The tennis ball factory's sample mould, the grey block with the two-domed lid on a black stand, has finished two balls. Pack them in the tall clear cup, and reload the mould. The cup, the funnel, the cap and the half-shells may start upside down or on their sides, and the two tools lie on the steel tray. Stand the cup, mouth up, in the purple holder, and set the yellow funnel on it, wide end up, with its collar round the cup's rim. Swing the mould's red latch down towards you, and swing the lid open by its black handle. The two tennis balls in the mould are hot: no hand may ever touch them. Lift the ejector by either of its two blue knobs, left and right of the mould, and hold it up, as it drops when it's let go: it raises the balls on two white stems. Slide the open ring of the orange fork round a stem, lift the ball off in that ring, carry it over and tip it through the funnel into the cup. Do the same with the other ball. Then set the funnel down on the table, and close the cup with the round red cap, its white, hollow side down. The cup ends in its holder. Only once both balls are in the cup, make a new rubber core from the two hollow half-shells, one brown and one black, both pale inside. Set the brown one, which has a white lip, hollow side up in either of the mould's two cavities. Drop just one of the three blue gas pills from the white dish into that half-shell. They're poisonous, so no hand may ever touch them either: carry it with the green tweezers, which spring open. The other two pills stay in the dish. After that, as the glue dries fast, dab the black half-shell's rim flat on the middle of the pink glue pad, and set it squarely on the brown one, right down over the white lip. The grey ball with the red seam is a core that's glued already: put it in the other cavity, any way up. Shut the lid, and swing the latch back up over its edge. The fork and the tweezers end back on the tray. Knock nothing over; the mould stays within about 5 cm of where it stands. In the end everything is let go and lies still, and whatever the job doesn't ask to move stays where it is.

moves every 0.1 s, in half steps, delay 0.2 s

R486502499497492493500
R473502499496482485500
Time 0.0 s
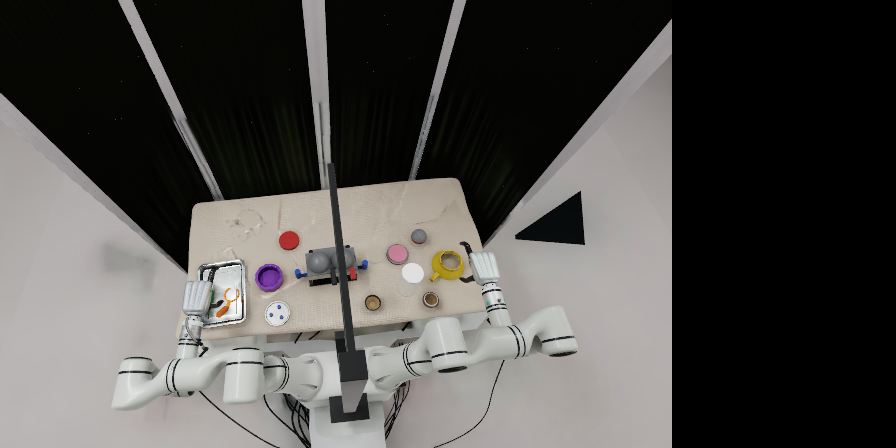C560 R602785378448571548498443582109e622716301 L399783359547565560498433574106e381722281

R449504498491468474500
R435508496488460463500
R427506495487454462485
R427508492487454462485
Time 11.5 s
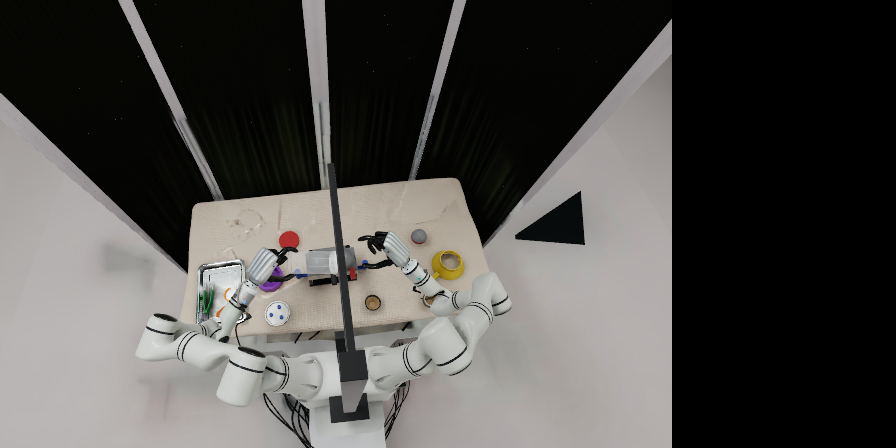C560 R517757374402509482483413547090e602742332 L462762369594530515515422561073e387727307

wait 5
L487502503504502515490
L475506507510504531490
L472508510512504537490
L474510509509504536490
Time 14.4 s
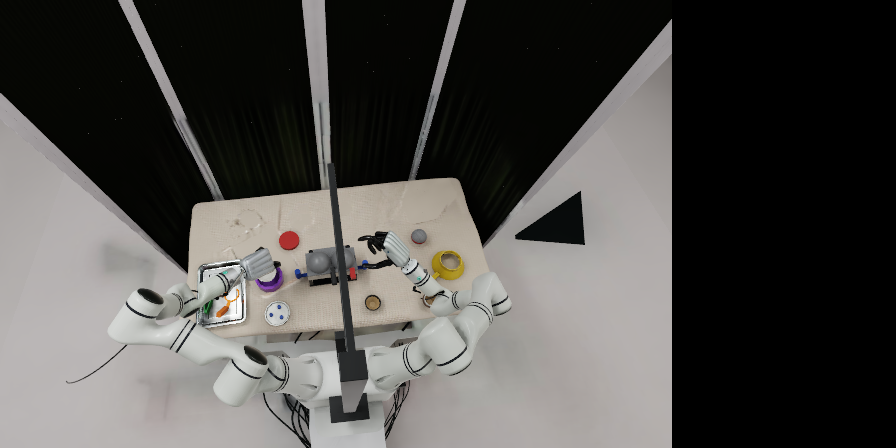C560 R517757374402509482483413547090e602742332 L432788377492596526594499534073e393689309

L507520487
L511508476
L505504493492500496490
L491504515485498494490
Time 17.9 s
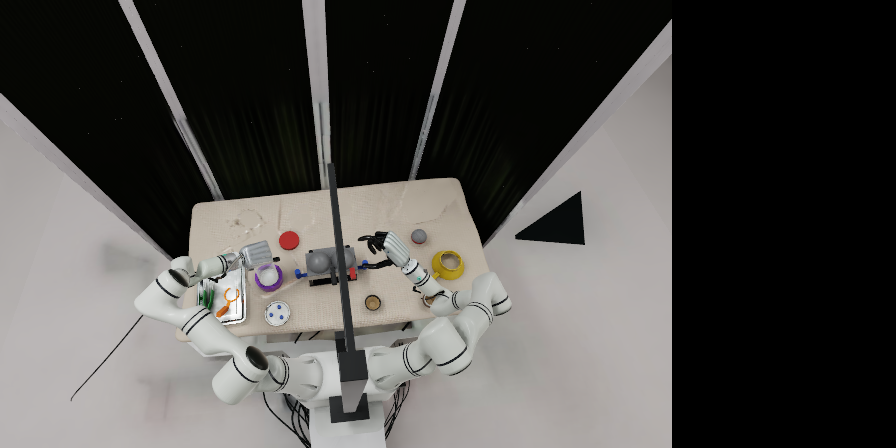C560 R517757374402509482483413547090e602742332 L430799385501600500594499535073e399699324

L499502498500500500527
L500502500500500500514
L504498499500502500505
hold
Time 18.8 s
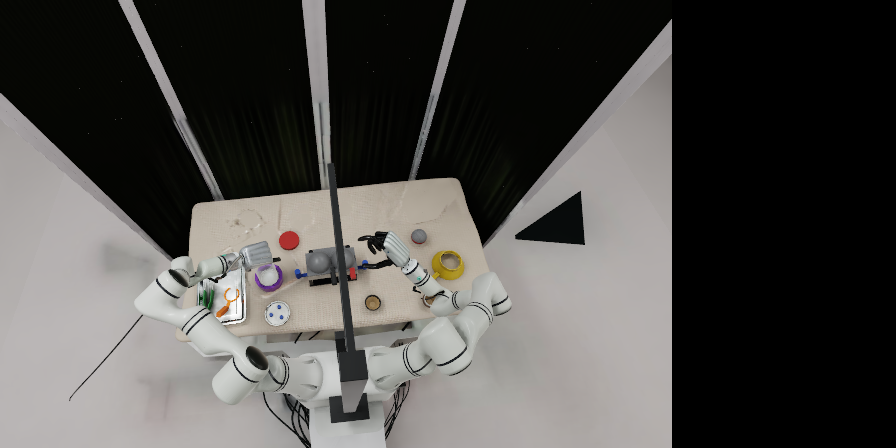C560 R518757374402511482482413547091e604740331 L430798384501600500594499534089e399697323

R579552521496512460500 L487438506503490487500
R601564526494514451500 L468442511507480474500
R611572529496516447500 L456448515510472461500
R620578531495518443512 L446458516508464455500
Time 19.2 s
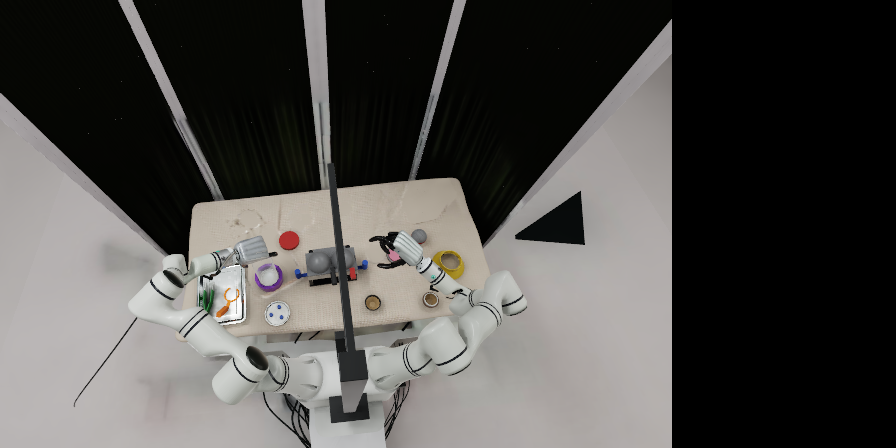C560 R533767378407535489464422551091e610730328 L427787386511599503591488540089e397696320

R622580530493516441512 L450458518509464451500
R626580532495518440507 L465472511506476467500
R625580530495518440500 L483488504505488483500
R625580530493518441500 L498492504502496493500
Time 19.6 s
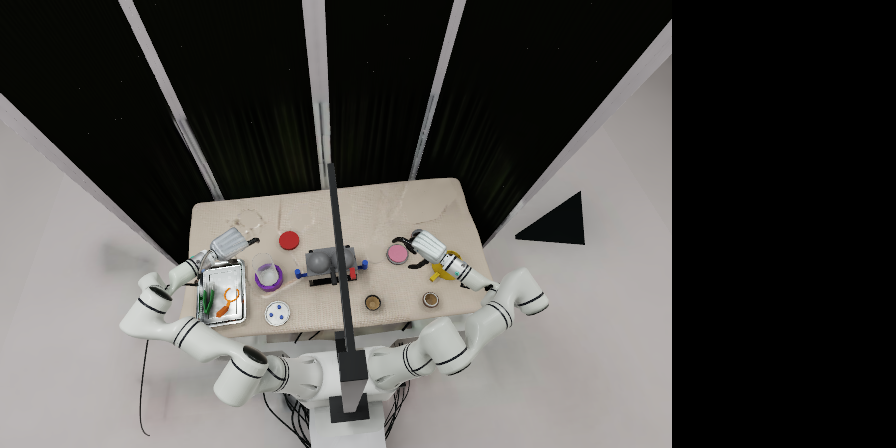C560 R554781384425566497444440558099e614718325 L417780389536593513574464557089e391702314

R625578533493518441500
R623578534493516441500
R622578533493516441500
R608568528494516448500
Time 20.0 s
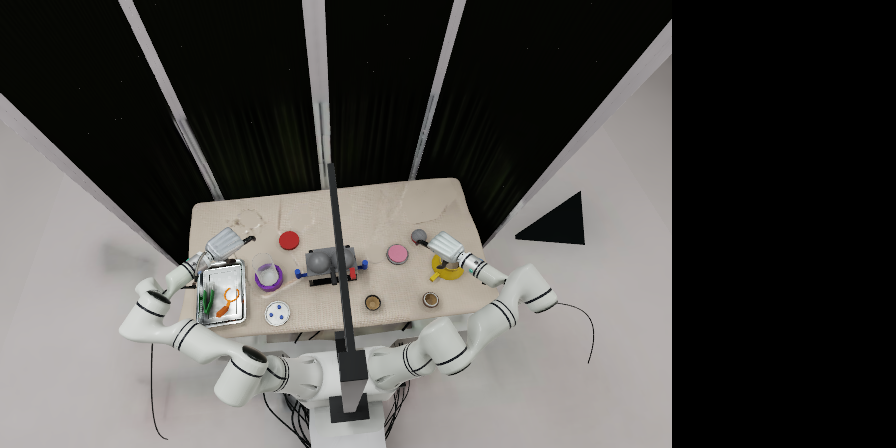C560 R583800391465594501432474568099e614710325 L416779389540590515570459559090e390704313

R593558522496514457500
R562540516497510471500
R534526511497508484500
R512510508499502493500
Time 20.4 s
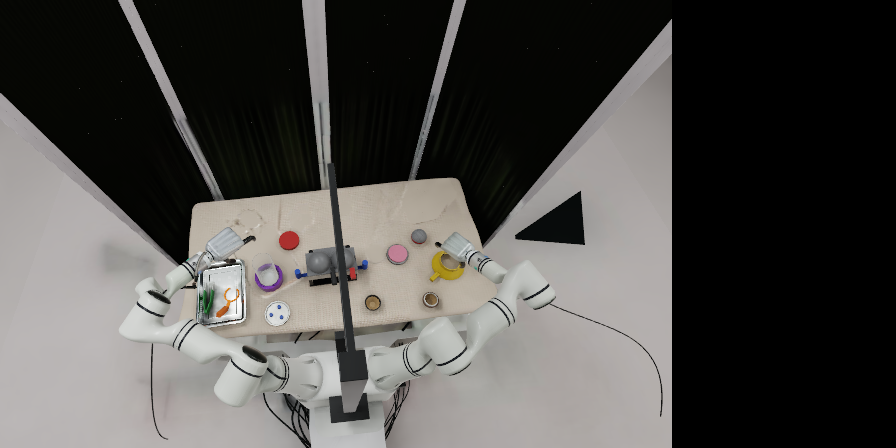C560 R603812396497600500434498575099e613710326 L416779389540590515570459559090e390704313

R501504504
R497500503
hold
hold
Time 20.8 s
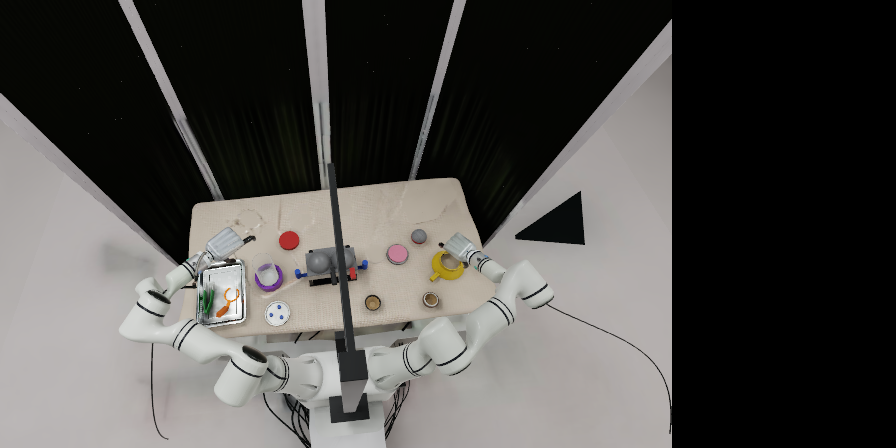C560 R605813397500600500435501576099e613711327 L416779389540590515570459559090e390704313

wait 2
R498510501
R498520501
R499528498
R502528499
R502524499
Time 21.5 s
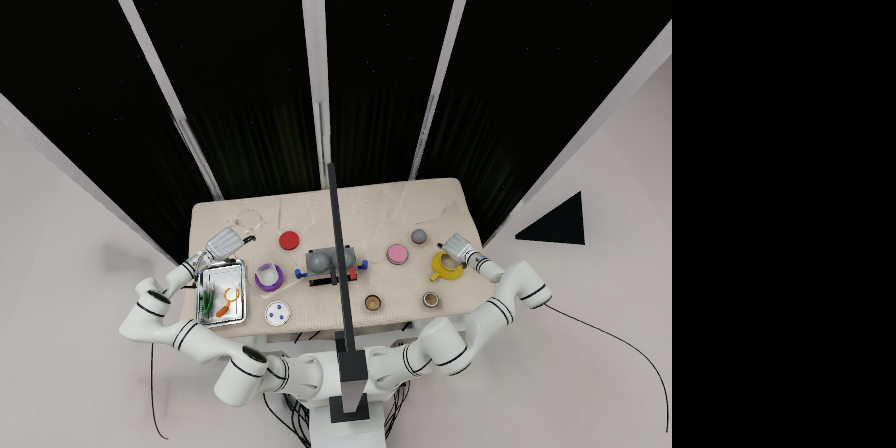C560 R604817397500600500434501575099e612713327 L416779389540590515570459559090e390704313

R502512499
R502510499
R503512500
R503514500
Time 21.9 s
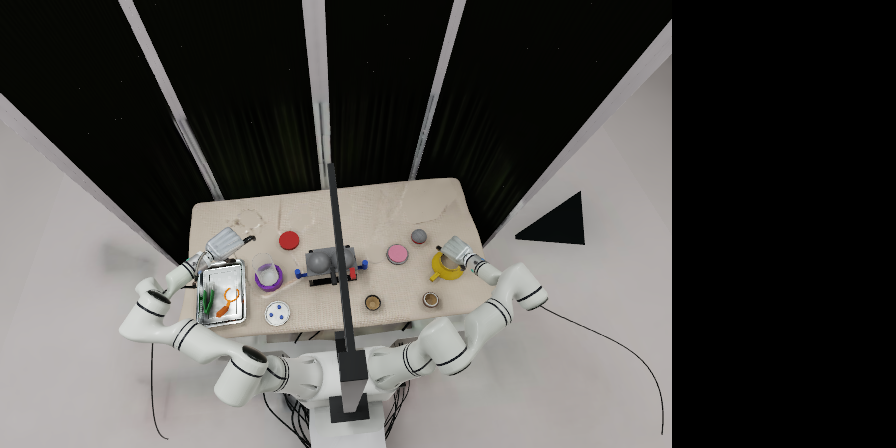C560 R604820397500600499434501575099e612717328 L416779389540590515570459559090e390704313

R502514499
R502516499
R502510499
R502504499500502500461
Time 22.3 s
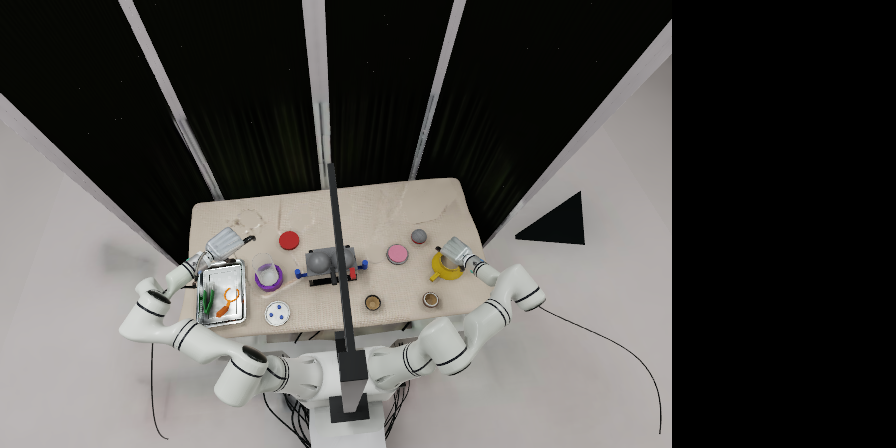C560 R604823397500600500434500576099e612719328 L416779389540590515570459559090e390704313

R502502499500502500461
R502502499500500500487
R502500499500500500489
R502500499500500500489
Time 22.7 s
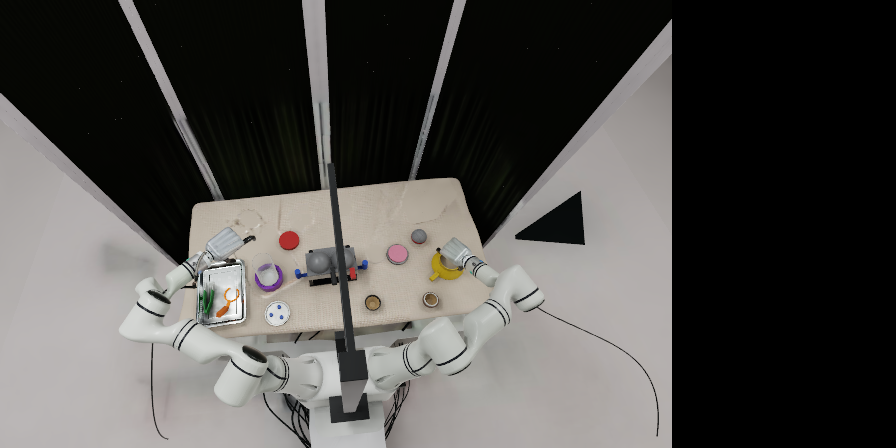C560 R604823397500600500435500576081e612720328 L416779389540590515570459559090e390704313

R502500499500500500489
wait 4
R500486500 L517496499502500493500
R500472500 L533492496503502487500
R490452503502500506490 L561486492504504476500
R478438505505500509490 L581478491505506468500
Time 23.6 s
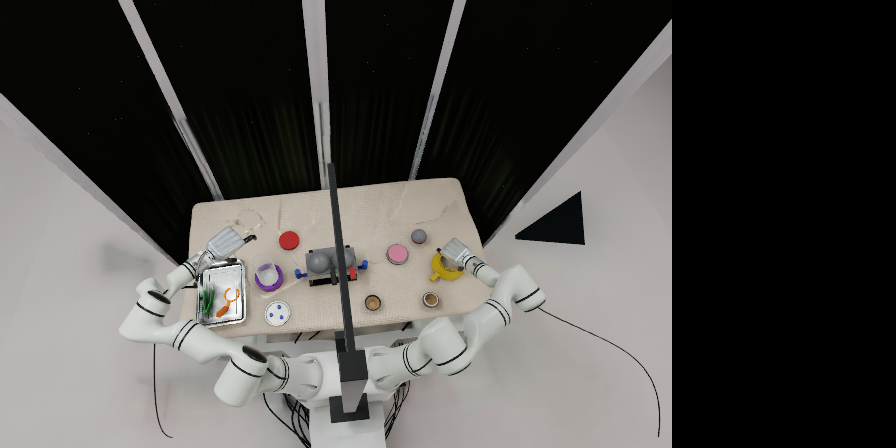C560 R604821396500600499435501576081e613718327 L419778389544589516568456559090e389705313

R454438507511498520490 L592476490505506462460
R434442507514498530490 L595474490507506461460
R410444503517498540490 L608472487506508457475
R396438505522498546490 L621466487508508452493
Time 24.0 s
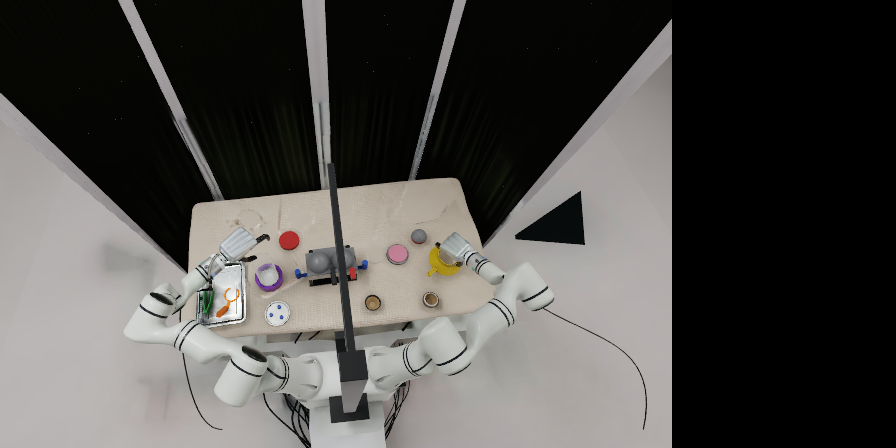C560 R596810397486599505435488575081e614713325 L437773388565574517557438554052e390712314

R383434505523496554490 L631464487508508447500
R377434504524496555490 L635462486509508444500
R374432504524496555490 L640460485509508444500
R376432503524498558490 L641458483507510442500
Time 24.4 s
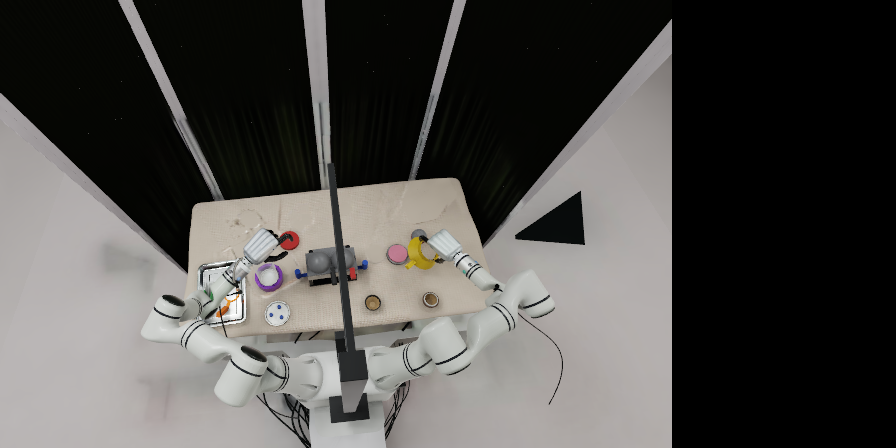C560 R576799397457589517442459570081e615718323 L460767386585550517537420547044e392724318

R377430504525498557490 L614466488508508452500
R374430504525498557490 L586476489505506465500
R374428504524496558490 L543486493503502482500
R372428504525496559490 L515494496501500494500
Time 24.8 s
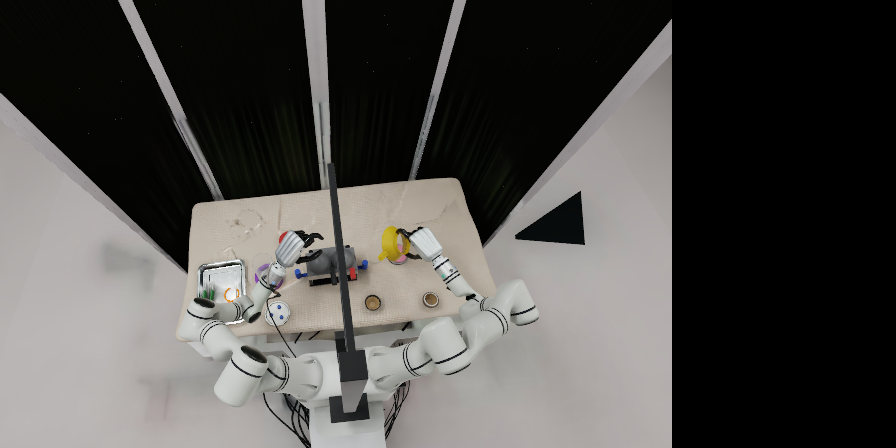C560 R551785397426561529464428559081e612734323 L485760383598516513510410542044e403744323

R387436504523498551490
R399444502521498545490
R433460503514498530490
R457474501508498519490
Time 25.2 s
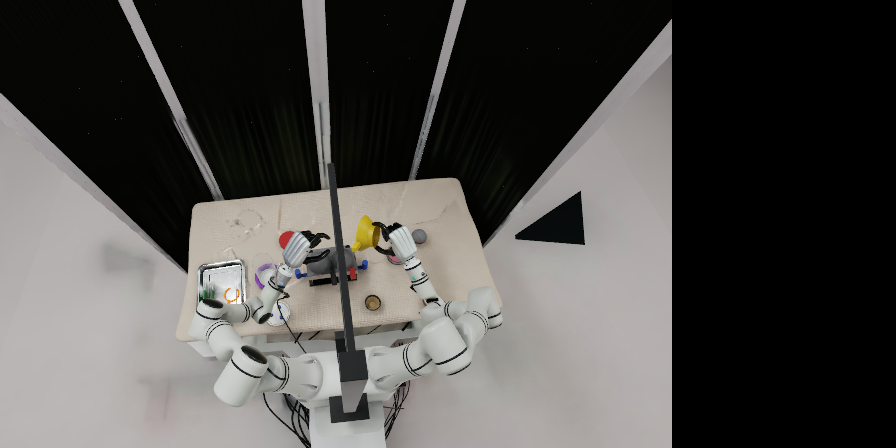C560 R525771398408520534497410544081e597754326 L489758382599511513505409541044e407748323

R484486503505500509490
R493494501
R500496500
R500496500
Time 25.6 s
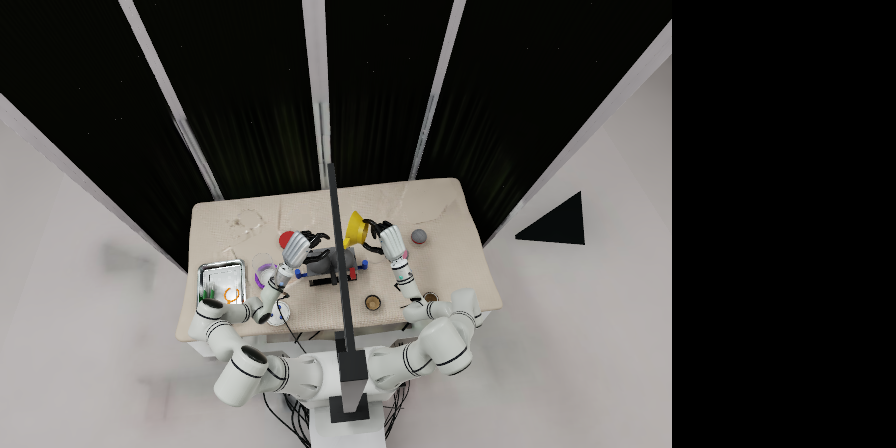C560 R519768398407511534504409541081e589760328 L489758382599511513505409541044e407748323

R498496501
hold
hold
hold
hold
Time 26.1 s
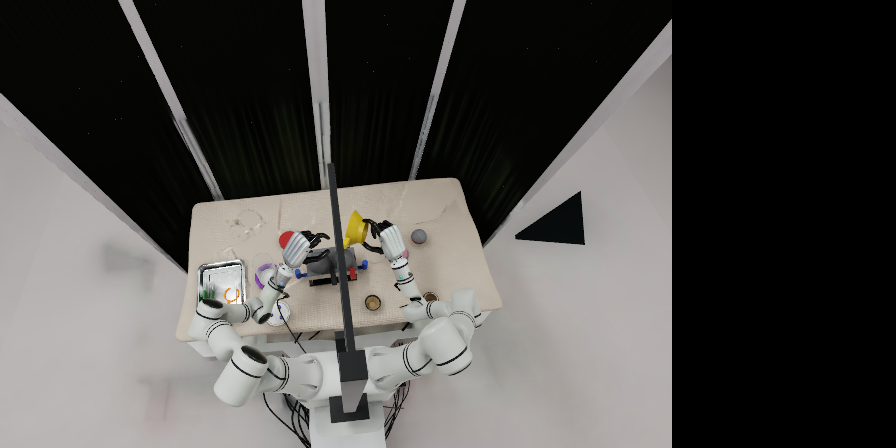C560 R519768398407511534504409541081e589760328 L489758382599511513505409541044e408748324

L522504505502502499500
L542506510500504497500
L539504504
L531504503
L529504504
L531504500
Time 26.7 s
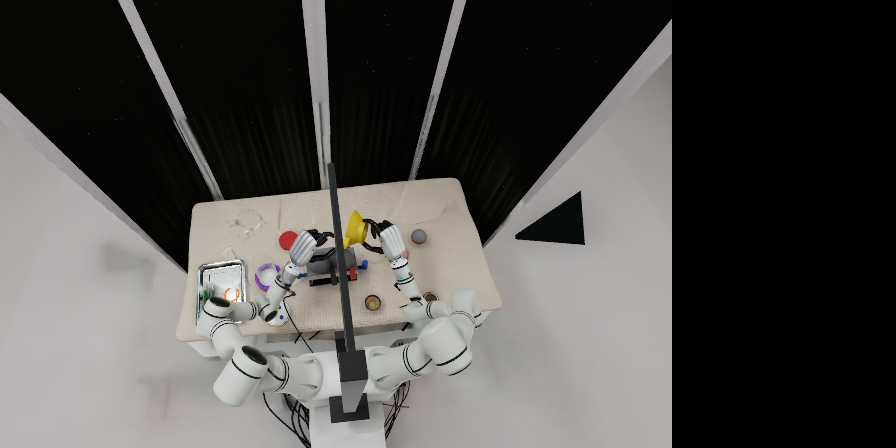C560 R519768398407511534504409541081e589760328 L495759384599510512504409540044e412750325

L521504501
L517504502
L517502502
L518502500
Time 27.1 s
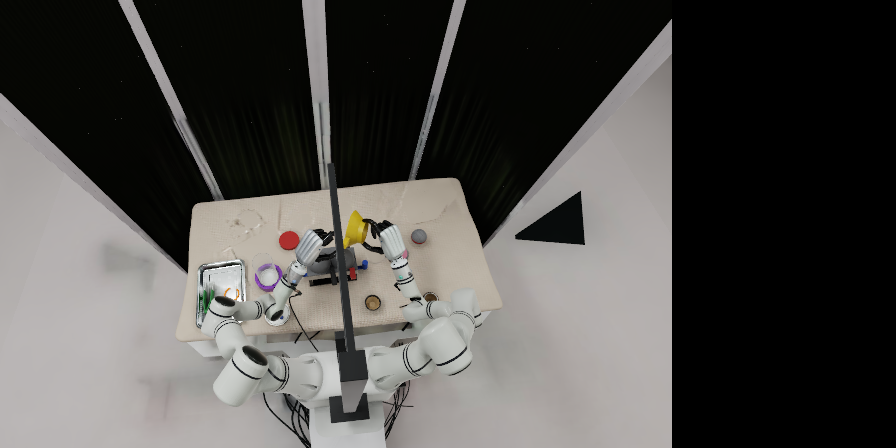C560 R519768398407511534504409541081e589760328 L499760385599510512504409540044e415752326

L518502500
L518504500
L517502499
L509502498500502500460
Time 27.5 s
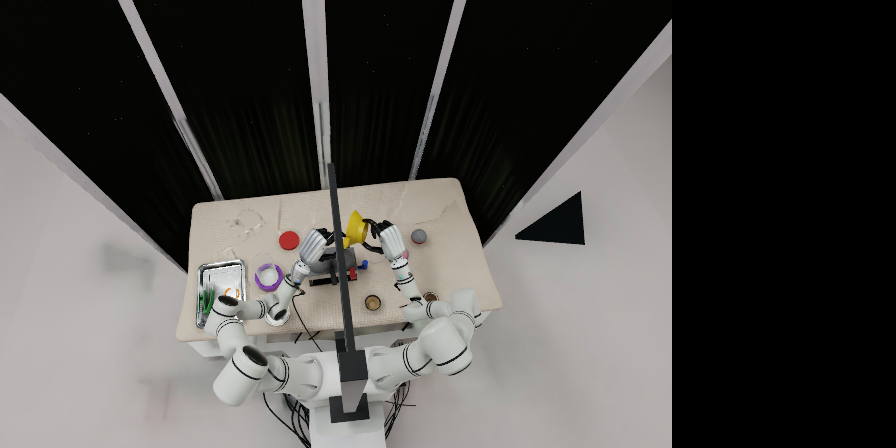C560 R519768398407511534504409541081e589760328 L502760385599510512504409540044e416752327

L504502499500502500460
L503500497500502500490
L503500497500502500490
L503500497500500500490
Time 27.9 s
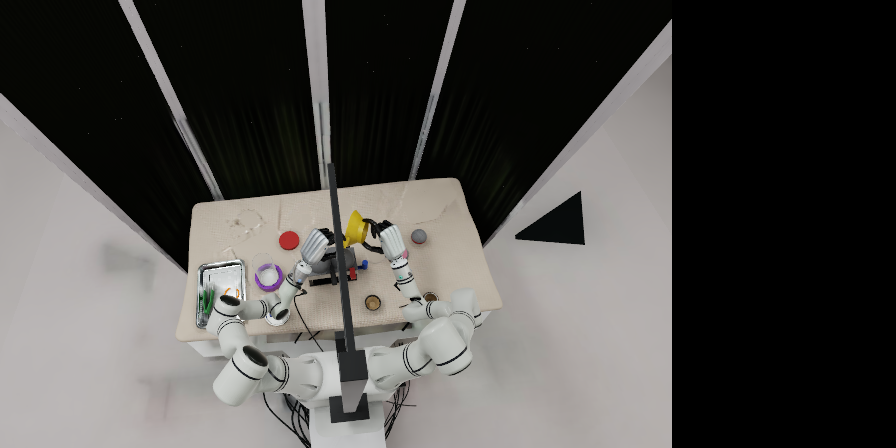C560 R519768398406510534505409541081e589760328 L503760385599510511505409540015e417753327

L503500497
hold
hold
hold
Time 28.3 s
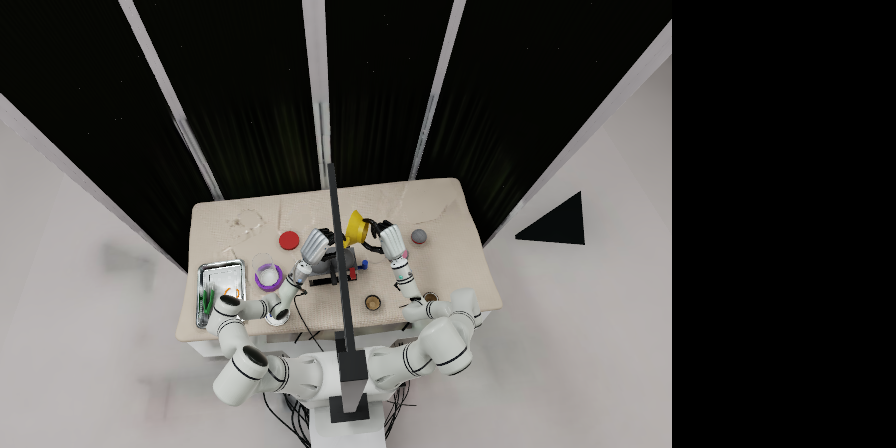C560 R519768398407510534505409541081e589760328 L503760385599510511505409540015e417753327

R500500500500500500530
R500500500500500500530
R500500500500500500516
R502500499500500500505
hold
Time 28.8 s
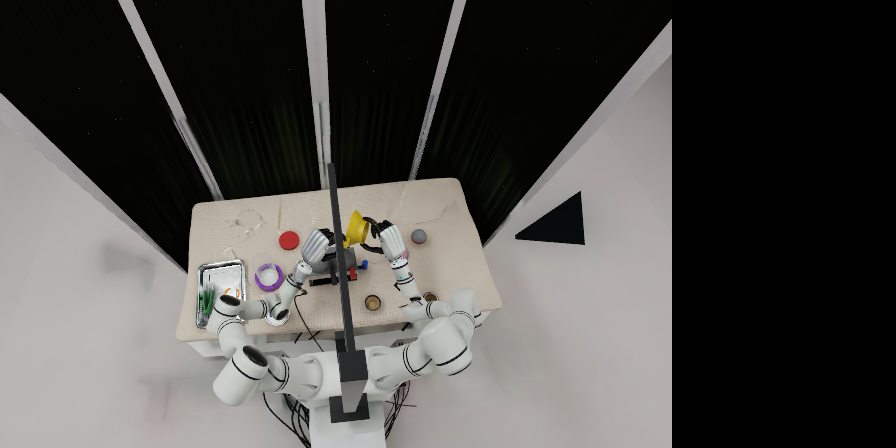C560 R519768398407510534505409541099e589760328 L503760385599510511505409540015e417753327

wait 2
R512498496
R522498492
R540496486
R550494480
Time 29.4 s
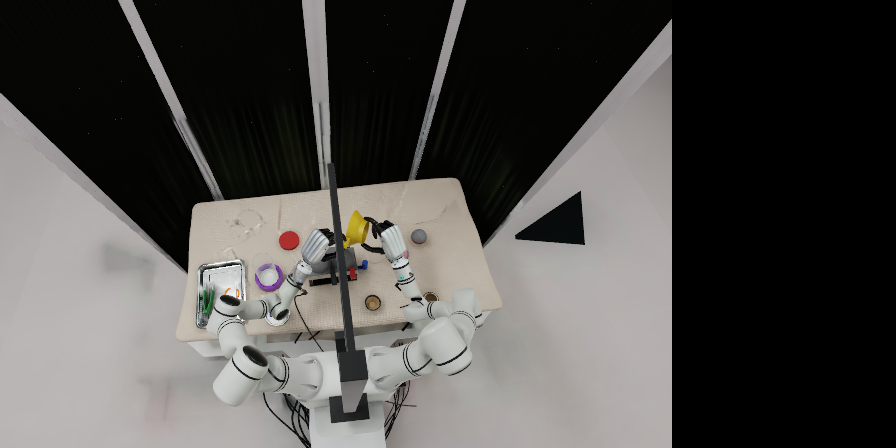C560 R521767398407510534505409541099e591759327 L503760385599510511505409540015e417753327

R550494482
R543496483
R528498487
R518500493
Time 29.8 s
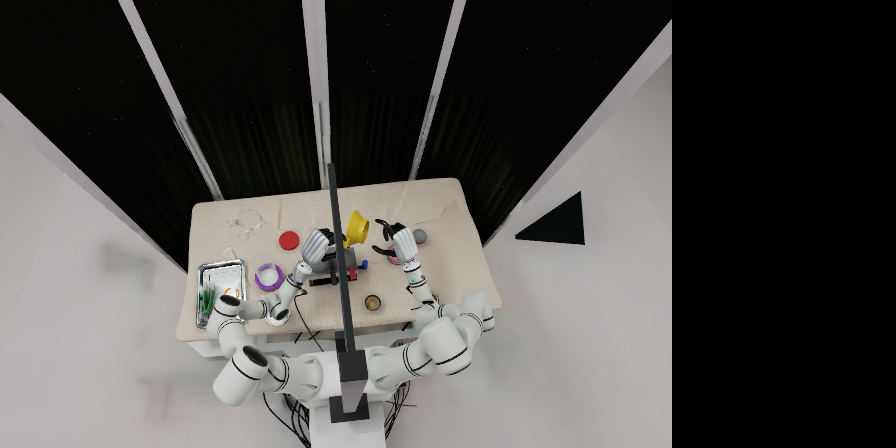C560 R530766395407510534505409541099e596757324 L503760385599510511505409540015e417753327

R506500495
hold
hold
hold
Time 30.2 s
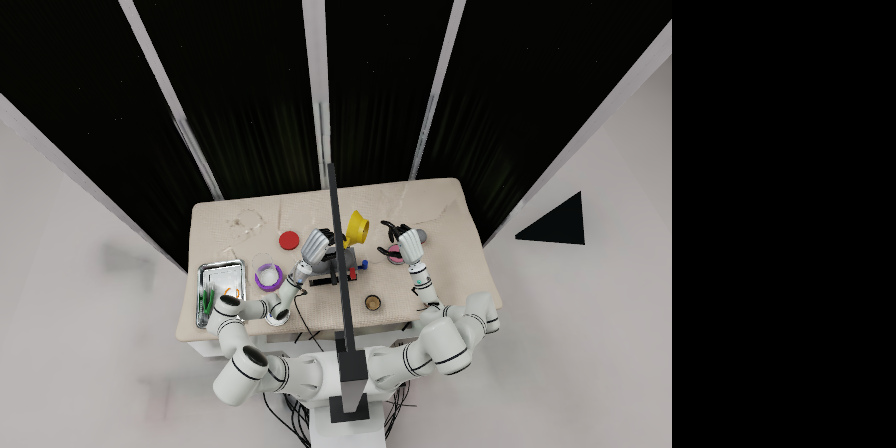C560 R533766393407510534505409541099e599756323 L503760385599510511505409540015e417752327

hold
L485506494506498511490
L470512488509496521490
L441522481517494537490
L423528472525492549490
L411528469527490555490
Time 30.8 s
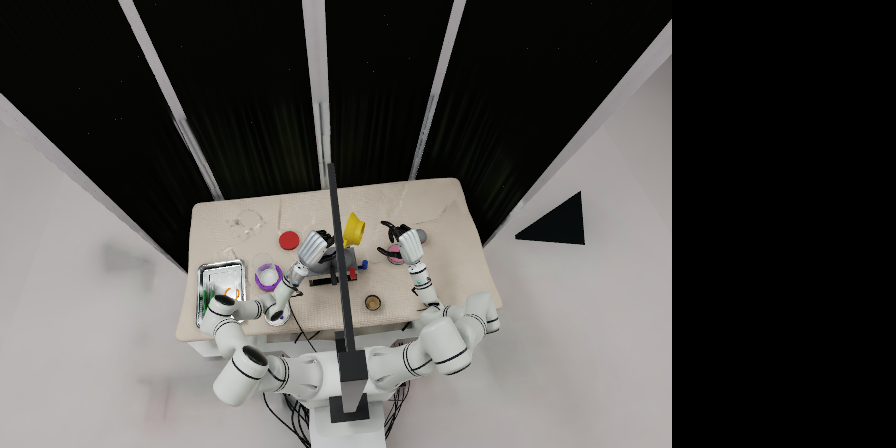C560 R533766393407510534505409541099e599756323 L498763382596524515518408534015e410747326

L412528468524492555490
L411528469524492555490
L411526469525492557490
L411524469524492555490
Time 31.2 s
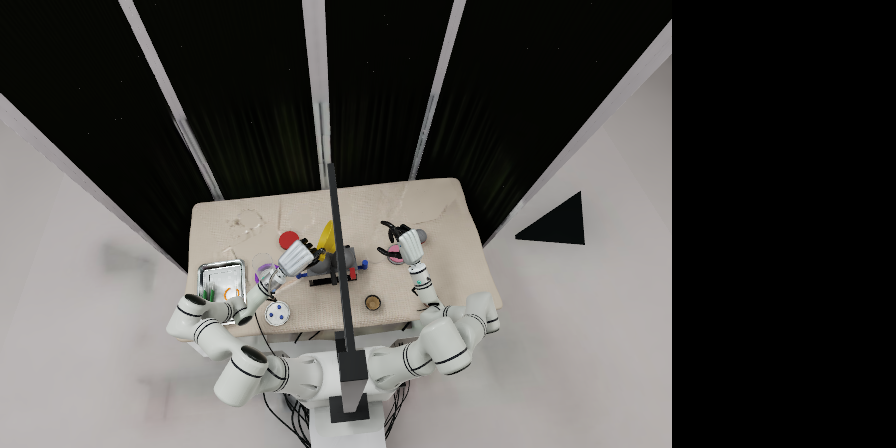C560 R533766393407510534505409541099e599756323 L480769376578555529552417519015e396732320

L409524471523492556490
L417524474519494549490
L427520477517494543490
L451514483511496530490
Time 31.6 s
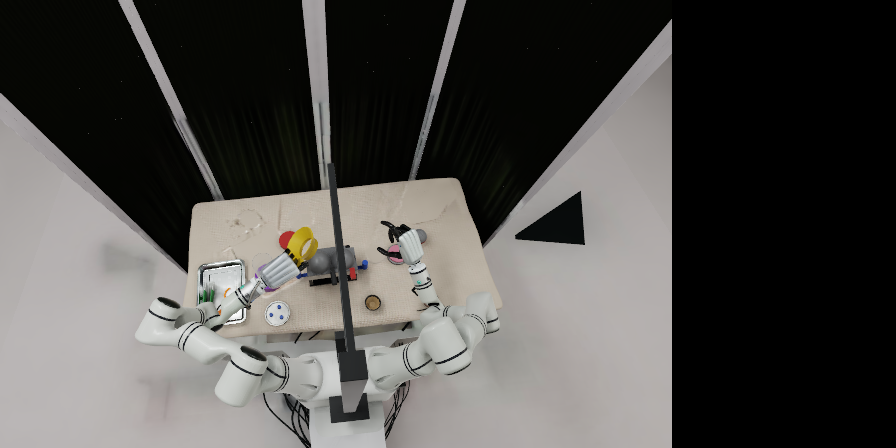C560 R533766393407510534505409541099e599756323 L462773370550574544579440510015e389717313

L470508491507498518490
L486504496503498507490
L495502497
hold
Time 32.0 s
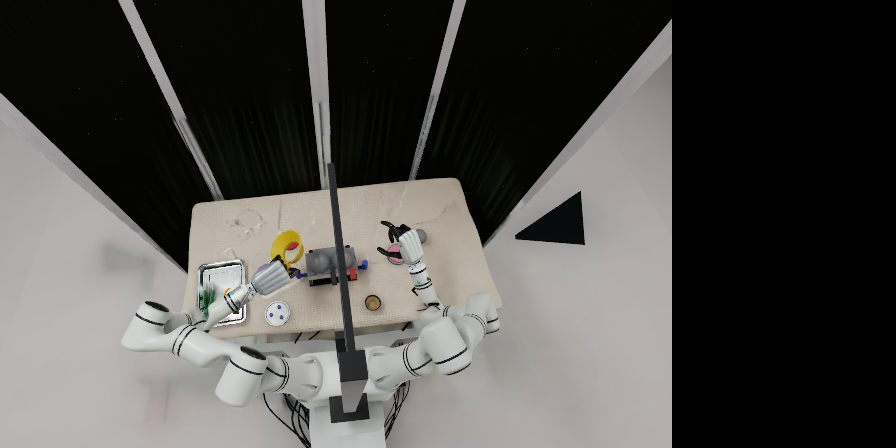C560 R533766393407510534505409541099e599756323 L456775368538578550587451508015e387711309

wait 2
L477506493505500516490
L455514485511498530490
L445518483512496534490
L445520483512496534490
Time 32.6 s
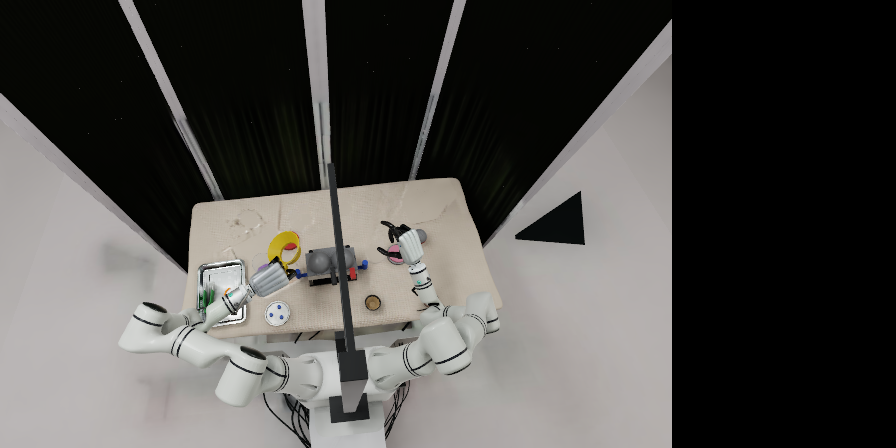C560 R533766393407510534505409541100e599756323 L452776367532579553591458507015e386709308

L445518483512496534490
L445520483512496534490
L445520483512496534490
L445522483511496532490
